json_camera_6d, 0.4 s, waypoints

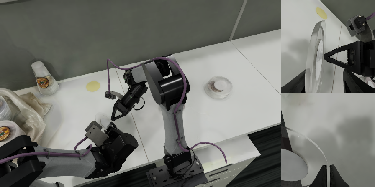R -114 104 920, -63 73 25, 21 -15 97, 3. L -122 136 827, -19 -46 87, 63 -73 -25, 40. Camera 855, 0 -63 -78
{"right": {"position": [-0.114, 0.104, 0.920], "rotation": [-0.745, -0.665, 0.052, 0.206, -0.155, 0.966], "gripper": 0.003}, "left": {"position": [-0.122, 0.136, 0.827], "rotation": [-0.752, -0.498, -0.432, 0.631, -0.733, -0.253], "gripper": 0.040}}

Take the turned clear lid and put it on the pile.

{"right": {"position": [-0.109, 0.092, 0.924], "rotation": [-0.738, -0.670, 0.077, 0.239, -0.153, 0.959], "gripper": 0.000}, "left": {"position": [-0.127, 0.146, 0.825], "rotation": [-0.729, -0.521, -0.444, 0.653, -0.725, -0.221], "gripper": 0.040}}
